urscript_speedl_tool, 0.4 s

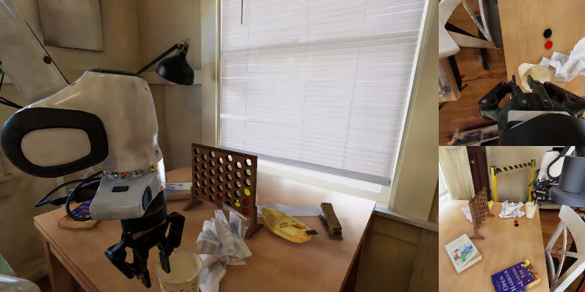R -111 326 366, 7 99 8, 70 -11 71, 37. Camera 446, 0 24 97, 100 -1 0

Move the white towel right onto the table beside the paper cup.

speedl(in_tool([-0.001, 0.000, 0.027, 0.00, 0.00, 0.00]), a=5)
rq_move(147)
